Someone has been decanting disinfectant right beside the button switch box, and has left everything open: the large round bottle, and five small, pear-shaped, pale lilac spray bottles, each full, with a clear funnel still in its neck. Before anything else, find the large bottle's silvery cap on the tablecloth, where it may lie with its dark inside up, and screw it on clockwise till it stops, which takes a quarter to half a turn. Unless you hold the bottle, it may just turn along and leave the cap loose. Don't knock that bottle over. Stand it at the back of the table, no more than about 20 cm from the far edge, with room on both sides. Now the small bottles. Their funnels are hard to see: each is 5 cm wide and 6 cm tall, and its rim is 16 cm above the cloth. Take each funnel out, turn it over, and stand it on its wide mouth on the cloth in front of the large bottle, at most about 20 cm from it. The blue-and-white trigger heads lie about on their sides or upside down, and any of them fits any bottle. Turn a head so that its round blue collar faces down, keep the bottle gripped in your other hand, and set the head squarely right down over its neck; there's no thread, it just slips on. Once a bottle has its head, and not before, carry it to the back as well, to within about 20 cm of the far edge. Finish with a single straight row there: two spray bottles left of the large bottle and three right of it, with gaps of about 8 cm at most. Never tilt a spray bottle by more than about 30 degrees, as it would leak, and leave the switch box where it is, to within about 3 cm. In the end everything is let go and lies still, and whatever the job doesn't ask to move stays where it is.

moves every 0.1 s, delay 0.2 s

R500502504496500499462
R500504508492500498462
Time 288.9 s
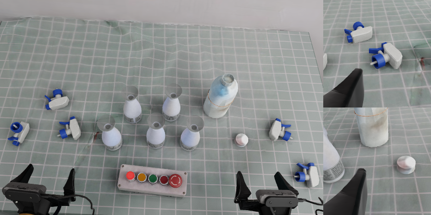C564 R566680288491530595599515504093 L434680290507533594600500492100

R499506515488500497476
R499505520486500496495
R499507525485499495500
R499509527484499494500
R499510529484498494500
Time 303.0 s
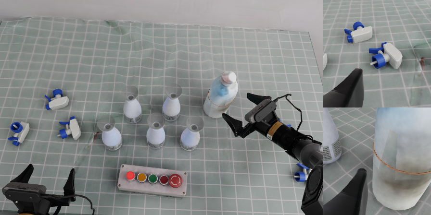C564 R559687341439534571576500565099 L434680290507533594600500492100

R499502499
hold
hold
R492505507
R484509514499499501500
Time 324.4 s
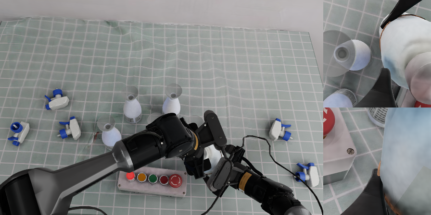C564 R535692302437552557548468582076 L527667297538591515529504404059

R501491500 L493483496
R513482501500503502490 L492481499500499499510
R525475504501506504490 L491481501501498498510
R522480504501505503490 L492485501501498498506
R519481512501503503490 L492489507501496497500
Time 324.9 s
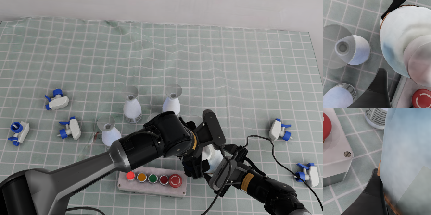C564 R539688302437550560553472580076 L525664296538591515529504404068

R518481522501503503490 L490493512501494497500
R521479528502504503490 L490495514502493497500
R517481535501505503490 L490496516502492496500
R512484539500504503490 L491496517503492496500
R508487541500504503490 L491496517502493496500
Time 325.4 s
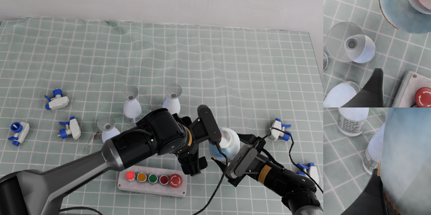C564 R547680311438546564560475576076 L523662299540590519534504406069

R502489544500505503490 L491497518502493496500
R497490546500505503490 L491497517502493496500
R495492546500505502490 L491497516503493496500
R493493546500505502490 L491497517503492495500
R490494545501505502490 L491497518503492495500
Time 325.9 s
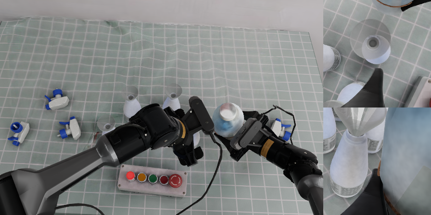C564 R546677328437543564563480575076 L521663305542587524542505409069

R488494544501505502490 L491497518502492496500
R487494544501505502490 L491497517502493496500
R485494544501505502490 L491497517502493496500
R485494543501505502490 L491498517503493496500
R483493542502505502490 L491497517503492495500
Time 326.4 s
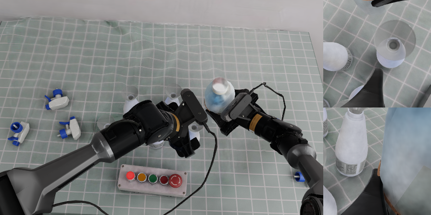C564 R541677345437541566567484573076 L519664312544585530549505413069

R482493543502505502490 L490497518503492495500
R482492541502505502490 L490497517502492495500
R482492541502505502490 L490497517502493496500
R481492541502505502490 L491497517503493496500
R481491540502504502490 L491497517503493496500
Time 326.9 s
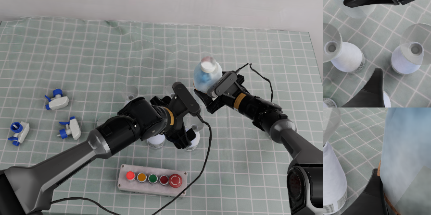C564 R534679359438540568570488570076 L517664317545582535556505417069

R480490540502505502490 L491498518503493496500
R480490540502505502490 L490498518502492495500
R480489539502505502490 L490498517502492495500
R480489539502505502490 L490499517502493496500
R479489540502505502490 L491499517503493496500
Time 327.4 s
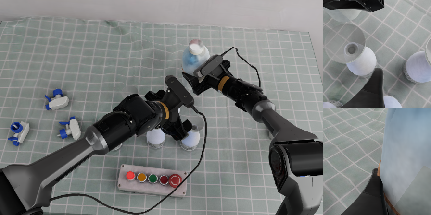C564 R526682375440539570573492567076 L515665324545579541563505422069

R480488538503505501490 L491499517503493496500
R480490537503505501490 L491501517502493496500
R479490537503506501490 L490502518502492496500
R481489536503506501490 L490502517502493496500
R482490534503507502490 L491503517502493496500
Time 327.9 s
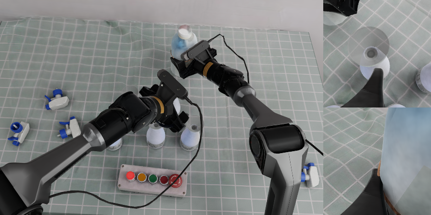C564 R517687392442537572578499563076 L512665330546575548570504428069

R484489530503507502490 L492504516501494497500
R487488527504507501490 L493504514501494497500
R490485523504506500490 L493504512501495498500
R494480518505505500490 L494504510500496498500
R498480513506504499490 L494503509500496499500
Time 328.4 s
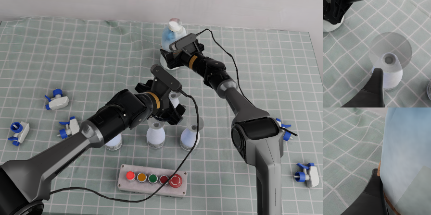C564 R511693401444537574581504559076 L511666334546572552574502432069

R501484510506504498490 L494504509500496499500
R502486509506504498490 L495503509500496498500
R502489508505504498490 L495503509501496498500
R503490507504504498490 L495503508500497499500
R503493506504504497490 L495503507500497499500
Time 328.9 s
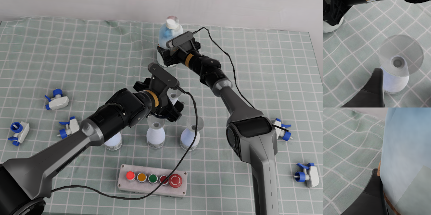C564 R509693403444535575581505558076 L510666337545571554576501435069

R503496505503504497490 L494503507500497499500
R503496505503504497490 L495502507500497499500
R504496504503504497490 L496502505
R504496504502504496490 L496502504
R504496504502503496490 L497501504
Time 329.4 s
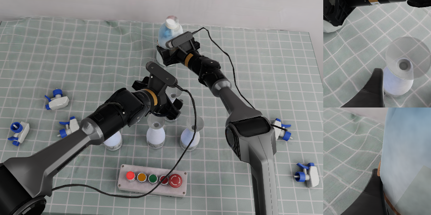C564 R509693404444533576581504558076 L509667338545570555577501436069

R504496503501503496490 L497501504
R504496503501503496490 L497501503
R505496503501503497490 L497501503
R505496503501503498490 L498500502
R505496503
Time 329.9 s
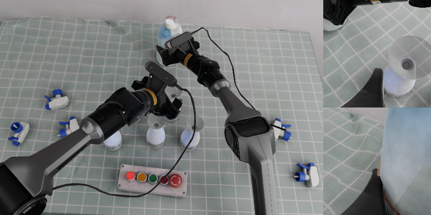C564 R508694404445534577582502558076 L508667339544570556578501437069

R504496502
R503496501
R502496501
R501496501
R501496500
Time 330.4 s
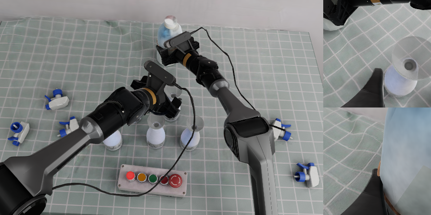C564 R509694404447534578583501556076 L508667339544570556578501438069

R501497500
R500497500
R500497500
R499497500
R499497500
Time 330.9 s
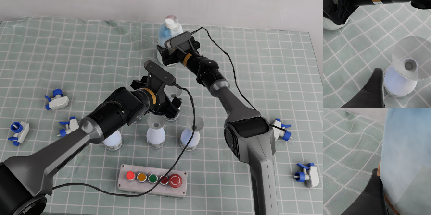C564 R509694405447535578583501556076 L508667339544570556578501438069

R498497500
R498498500 L504506505500500499500
R499498500 L507511510
R498498500 L508513512500499498500
R498498500 L507507509
R498498499 L507502508
R499498499 L507499508
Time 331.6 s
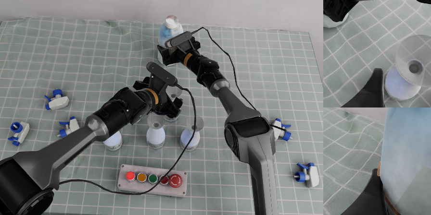C564 R509694405448535578583501556076 L510673342543571555578501438069

R499498500 L506499508
R499498500 L506500507
R499498500 L506500507
R499498500 L506500507
R499498500 L505500507
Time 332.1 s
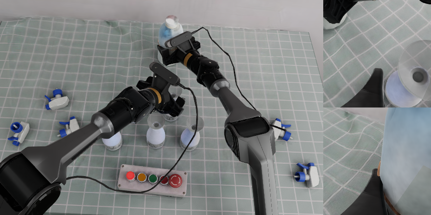C564 R509694405448535578583501556076 L512675344544571556578500438069

L504498505
L503496504
L503494502
L502493502
L502493502
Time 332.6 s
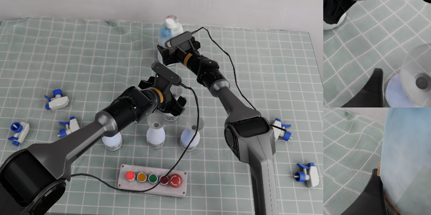C564 R509694405448535578583501556076 L512677345544571555579500438069

L502494502
L502495501500500499471
L501497501500500499471
L500498500500500500483
L500500499500500501495
L500501499500500501495
